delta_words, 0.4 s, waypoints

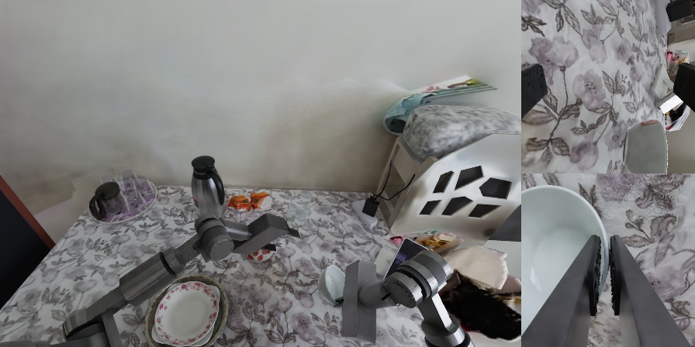R 225 725 335, -10 93 35, -25 32 -92, 6. L 80 675 517, 67 65 35, 70 -71 -2, 94. Base. Camera 798, 0 61 79, 100 0 0

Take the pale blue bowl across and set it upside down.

R left 11 up 7 away 16 tipaway 3 cw 4 tipleft 16 close 6 L right 13 down 3 near 12 tipnear 3 ccw 3 tipright 7
